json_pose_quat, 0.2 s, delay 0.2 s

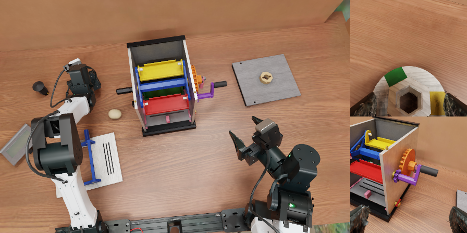R 246 -210 271, 87 41 -28, 45 -89 6, 69. L 575 321 30, 71 28 -64, 38 -92 2, 61. Camera 54 -9 947, 34 -2 -94, -9 -100 -1
{"right": {"position": [0.246, -0.210, 0.271], "rotation": [0.114, -0.774, -0.202, -0.588], "gripper": 0.069}, "left": {"position": [0.575, 0.321, 0.030], "rotation": [0.075, -0.888, -0.180, -0.416], "gripper": 0.061}}

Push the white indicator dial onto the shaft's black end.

{"right": {"gripper": 0.070}, "left": {"position": [0.577, 0.326, 0.028], "rotation": [0.079, -0.887, -0.173, -0.421], "gripper": 0.062}}
